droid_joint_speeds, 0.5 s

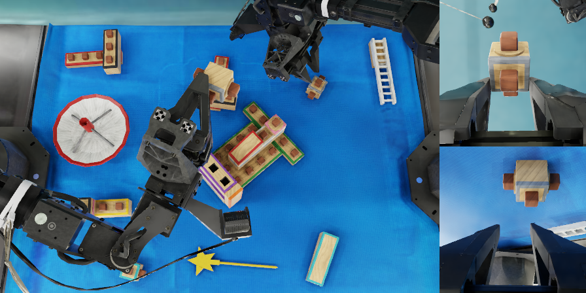R joints -35 32 -9 0 102 -3, 205 -165 87, -31 -47 -83, 84 -54 -1, 24. L joints -24 8 9 92 90 -16, 31 25 361, 91 -41 3, 4 1 -100, 30. Camera -174 -5 791, 30 2 -95, 2 -100 -2

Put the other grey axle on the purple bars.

[-0.07, -0.15, 0.09, 0.64, -0.05, -0.09, 0.28, 0.00, 0.00, 0.00, 0.00, 0.00, 0.00, 1.00]
